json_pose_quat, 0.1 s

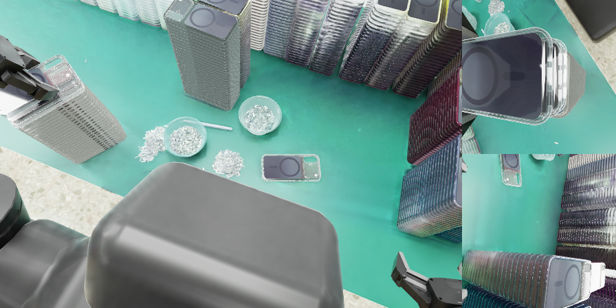R 255 -322 209, 78 23 -58, 28 -96 0, 107. L 273 468 300, 32 -19 -93, 51 86 0, 75. Camera 55 -17 854, 35 15 -92, 38 -92 0
{"right": {"position": [0.255, -0.322, 0.209], "rotation": [0.068, -0.879, -0.125, -0.456], "gripper": 0.107}, "left": {"position": [0.273, 0.468, 0.300], "rotation": [0.183, 0.260, 0.947, -0.048], "gripper": 0.075}}

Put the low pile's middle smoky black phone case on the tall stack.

{"left": {"position": [0.274, 0.468, 0.292], "rotation": [0.182, 0.260, 0.947, -0.049], "gripper": 0.061}}
